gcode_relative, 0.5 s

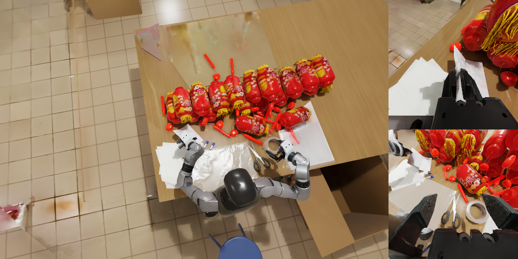R 165 -277 234, 73 32 -60, 37 -93 -4, 82. L 390 161 101, 70 34 -63, 44 -90 0, 7. Camera 46 196 1346, 28 -9 -95, -30 -95 0

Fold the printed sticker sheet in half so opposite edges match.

T2 G91 G1 X24.5 Y-50.2 Z-13.2 A-0.5 B1.1 C-0.9 S0.0
